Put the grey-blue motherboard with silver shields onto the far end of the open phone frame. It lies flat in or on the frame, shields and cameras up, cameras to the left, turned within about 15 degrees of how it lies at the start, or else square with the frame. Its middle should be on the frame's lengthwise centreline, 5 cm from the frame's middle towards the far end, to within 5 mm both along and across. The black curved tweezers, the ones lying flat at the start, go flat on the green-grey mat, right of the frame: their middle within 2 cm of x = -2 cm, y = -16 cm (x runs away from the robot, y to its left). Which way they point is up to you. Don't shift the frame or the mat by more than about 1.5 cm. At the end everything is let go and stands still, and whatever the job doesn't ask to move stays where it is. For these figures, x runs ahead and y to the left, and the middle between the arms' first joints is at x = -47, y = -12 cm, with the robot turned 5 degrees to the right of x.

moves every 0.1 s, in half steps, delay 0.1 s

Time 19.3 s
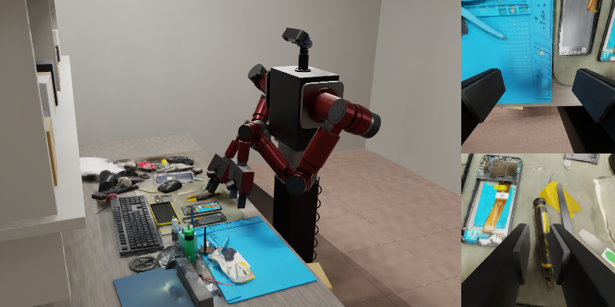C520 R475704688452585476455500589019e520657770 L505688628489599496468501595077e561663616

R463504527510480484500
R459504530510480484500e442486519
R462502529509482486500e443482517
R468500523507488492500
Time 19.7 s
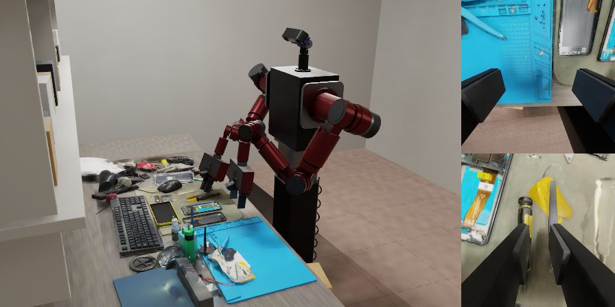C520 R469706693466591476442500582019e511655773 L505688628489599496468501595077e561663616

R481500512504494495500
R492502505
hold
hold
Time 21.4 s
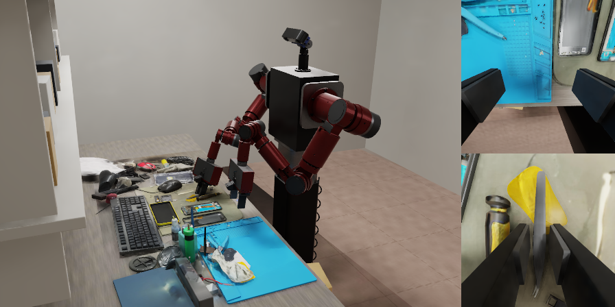C520 R464712694469592477441500581019e507653774 L505688628489599496468501595077e561663616

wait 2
R500500500500502500495
R500500500500502500495
R501500498500500500493
R500500500500500500494
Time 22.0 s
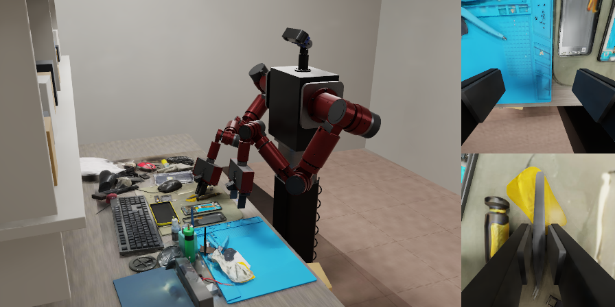C520 R464712694469592478442500581014e507653774 L505688628489599496468501595077e561663616

R500500500500500500495
R500500500500500500495
R500500500500500500495
R500500500500500500507
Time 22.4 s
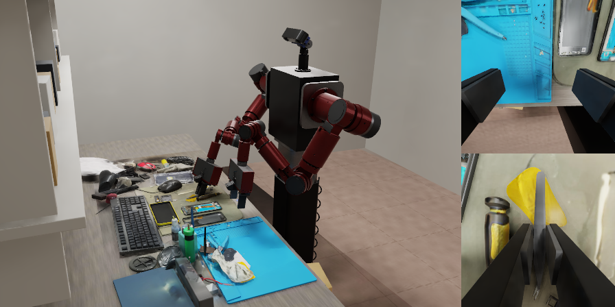C520 R464712694469592477442500581013e507653774 L505688628489599496468501595077e561663616

hold
hold
hold
R502496501
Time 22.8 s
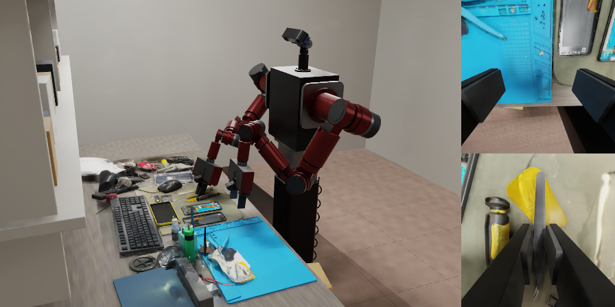C520 R464712694469592477442500581013e507653774 L505688628489599496468501595077e561663616

R503490499
R504484499
R506480500
R504484499
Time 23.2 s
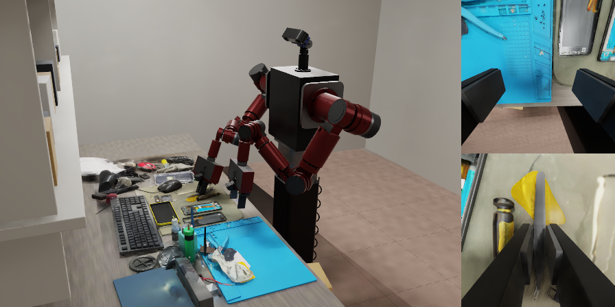C520 R464710694469592478442500581013e507652774 L505688628489599496468501595077e561663616

R503488499
R500494500
hold
hold
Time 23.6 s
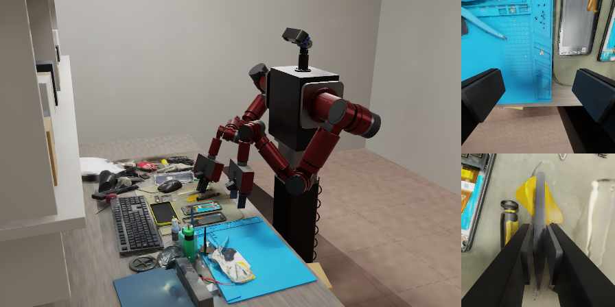C520 R465708694469592477442500581013e506652774 L505688628489599496468501595077e561663616

hold
R503496497
R507492492500502500500
R515488482500506500500
R520484473499508502500
R531488462499510502500
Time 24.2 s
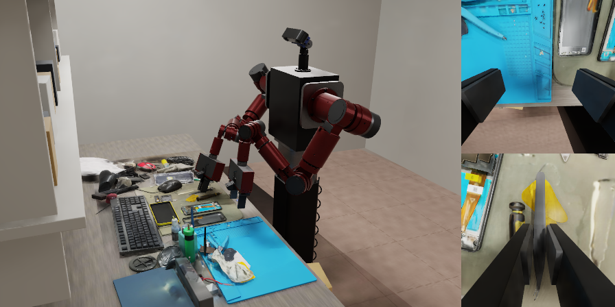C520 R467706692468592479445500583013e508650771 L505688628489599496468501595077e561663616

R535494455500512500500
R534498459500510500500
R531500462499508502500
R520500475
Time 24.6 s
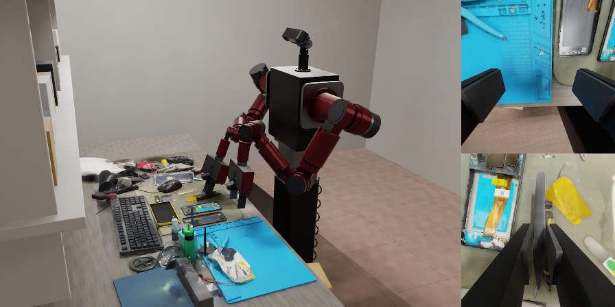C520 R473705684466592481452500588013e514645763 L505688628489599496468501595077e561663616

R512500485e504478484
R505500493e496484492
R496498501
hold
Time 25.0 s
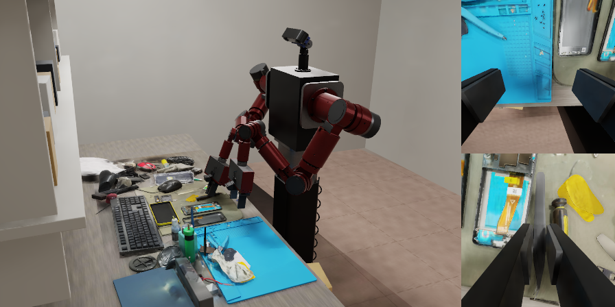C520 R475705681465592481453500588013e516642760 L505688628489599496468501595077e561663616

hold
R500504500
R500506500499502502500
R502512501
R502518501499502504500
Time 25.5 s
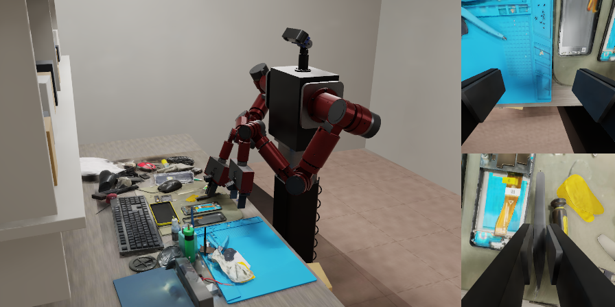C520 R475706681464591481453500588013e517642760 L505688628489599496468501595077e561663616

R502520501498502506500
R502522501499502504500
R502516501e492502505
R502510501e485500505
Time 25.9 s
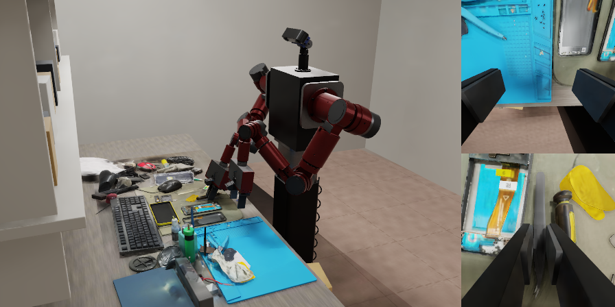C520 R476710681462590481455500589013e518644761 L505688628489599496468501595077e561663616

R493504502
R497504501
R500502500499500502514
hold
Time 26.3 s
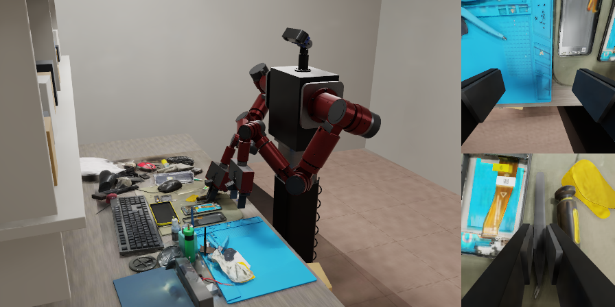C520 R475711681461590481455500589017e517644761 L505688628489599496468501595077e561663616

R502500501500500500495
R500500500500500500493
hold
hold
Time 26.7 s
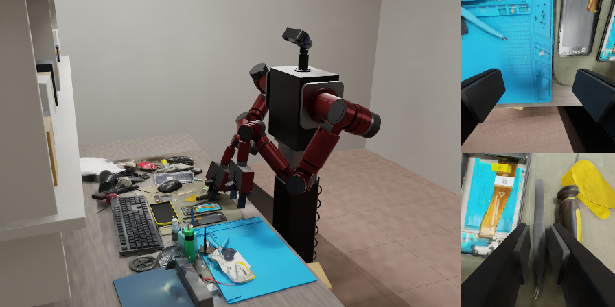C520 R475711681461590481455499589019e517644761 L505688628489599496468501595077e561663616

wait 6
R500494500
R500486500
R499476502
R499470502
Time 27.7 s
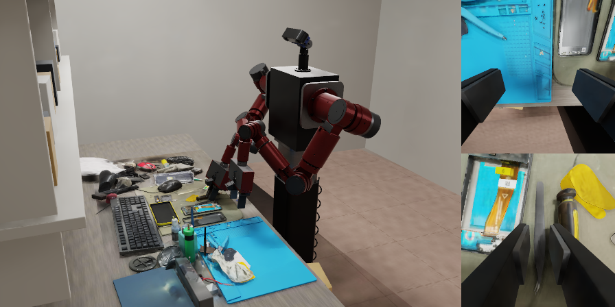C520 R476709681461590481455499589019e516644762 L505688628489599496468501595077e561663616

R494478504497498501511
R492486510497496503511
R490496516498496506520
R490502516498496506517
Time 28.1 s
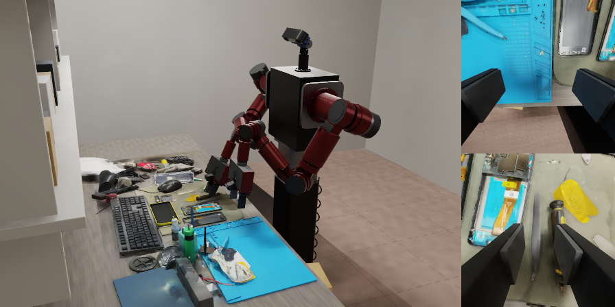C520 R475705682459589478453500588037e512645765 L505688628489599496468501595077e561663616

R493504514499496504510e477510523
R496504511497498501506e479504518
R494500506
hold
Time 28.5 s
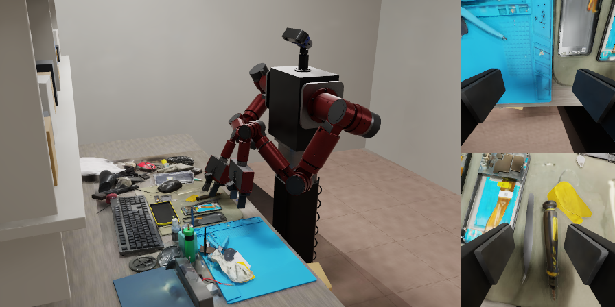C520 R474705685458587476451500587053e508648769 L505688628489599496468501595077e561663616

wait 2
R500502500
R500504500
R497514501
R497522501
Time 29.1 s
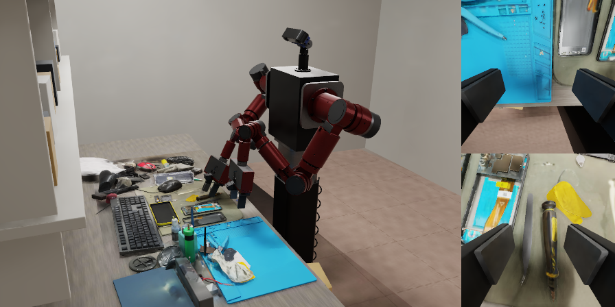C520 R473706685458587476451500587053e508648769 L505688628489599496468501595077e561663616

R499524502
R499524502
R499516502
R500510500
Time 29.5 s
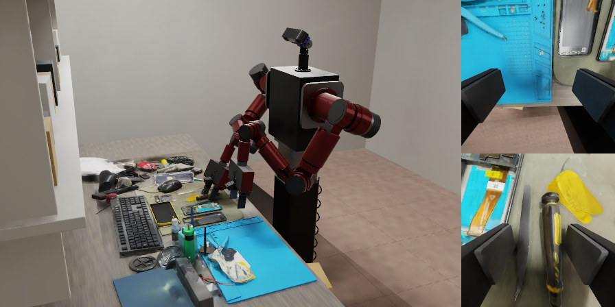C520 R473711685458587476451500587053e509649770 L505688628489599496468501595077e561663616

R499504502
R501502504
R497502509
R493500512
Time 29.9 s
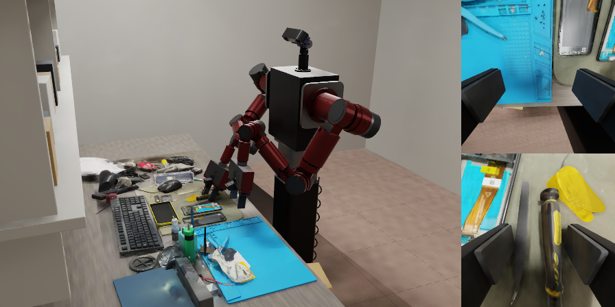C520 R473711686458587476451500587053e509650770 L505688628489599496468501595077e561663616

R493500512
R493502512
R494502511
R497500508
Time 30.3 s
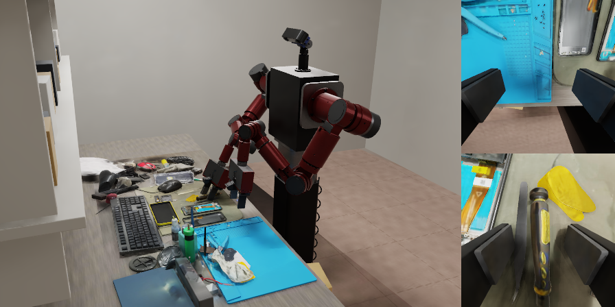C520 R472711688458587476451500587053e507651773 L505688628489599496468501595077e561663616

hold
hold
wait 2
R500496500
R501492498
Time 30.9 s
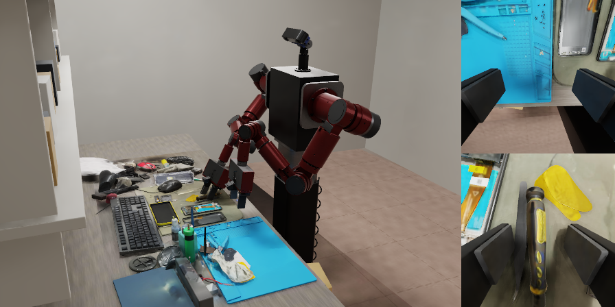C520 R471711689458587476451500587053e506651773 L505688628489599496468501595077e561663616

R503476499502498501506
R506460502502498501506
R520448509497496501508
R533442520497492501506
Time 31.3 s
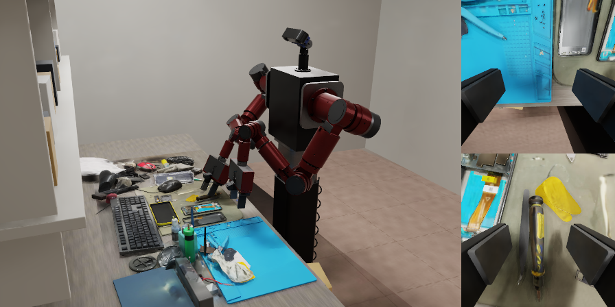C520 R473705690458587476450499586062e505650774 L505688628489599496468501595077e561663616

R541448528500490500511
R547450530500490500509
R535464521498492499506
R522478515e507514509
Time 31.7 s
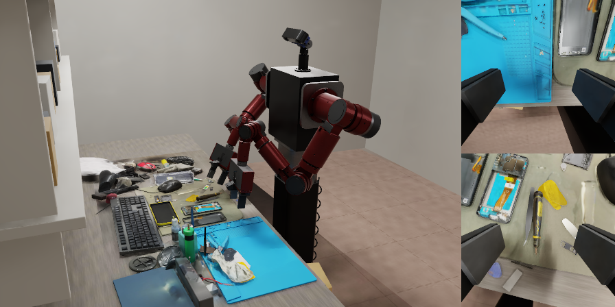C520 R482694695459587473444499583076e503652778 L505688628489599496468501595077e561663616

R510490508e510510502
R504500499
hold
hold
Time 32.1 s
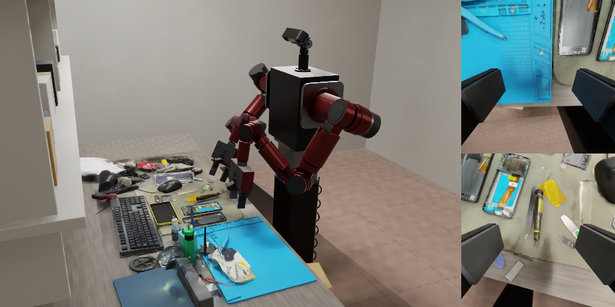C520 R483692697459587472443500582078e503654779 L505688628489599496468501595077e561663616

hold
hold
hold
hold
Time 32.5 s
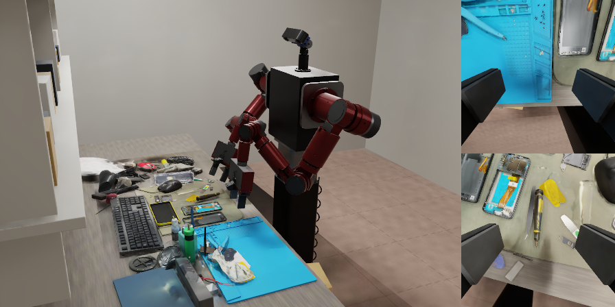C520 R483692697459587472443500582078e503654779 L505688628489599496468501595077e561663616

hold
hold
hold
hold
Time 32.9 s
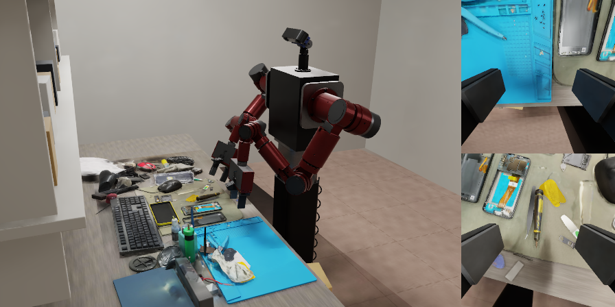C520 R483692697459587472443500582078e503654779 L505688628489599496468501595077e561663616

hold
hold
hold
hold
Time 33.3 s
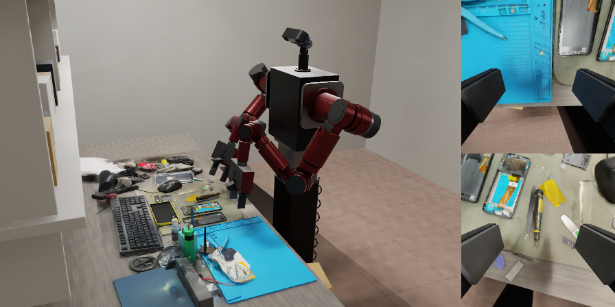C520 R483692697459587472443500582078e503654779 L505688628489599496468501595077e561663616

done
